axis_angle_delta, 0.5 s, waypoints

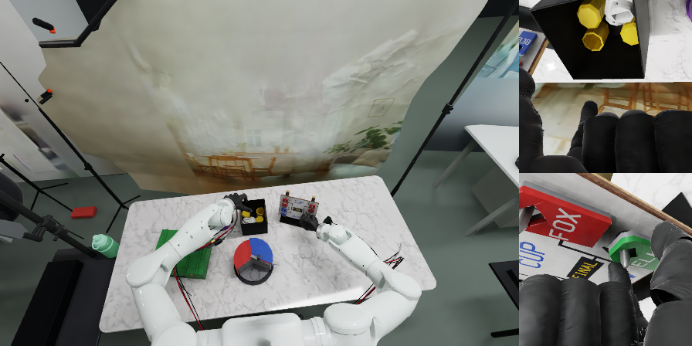R 557 -300 122, 65 -28 -70, -40 -92 -1, 41, tips -2 -112 203, -2 -165 202, -9 -122 125, 3 -126 100, 12 -120 79. L 573 29 252, -5 -64 -77, 93 26 -28, 61, tips -40 102 222, -32 174 205, -22 124 120, -8 125 110, 5 126 101. Camera -46 -7 1296, 62 -4 -78, -10 -99 -3

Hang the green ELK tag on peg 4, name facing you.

right position: 0.0 0.0 0.0; rotation: 0.38 0.87 0.31 0.1; gripper: 4.4; thumb: 0.1 -0.1 0.0
left position: -0.7 0.8 1.9; rotation: 1.00 -0.01 0.06 4.8; gripper: 6.5; middle: 0.0 0.0 0.0
